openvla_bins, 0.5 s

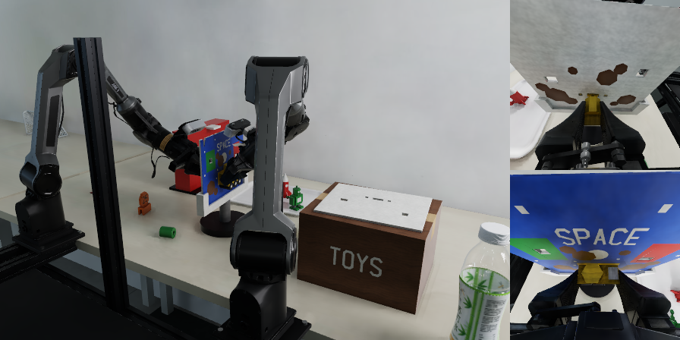R -56 14 1068, -63 57 52, 45 -28 85, 62. L -107 6 1092, 82 51 -25, -43 27 -86, 24. Camera 491, 0 -95 -31

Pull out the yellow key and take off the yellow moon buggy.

128 128 128 128 128 128 145 119 127 132 128 128 128 34
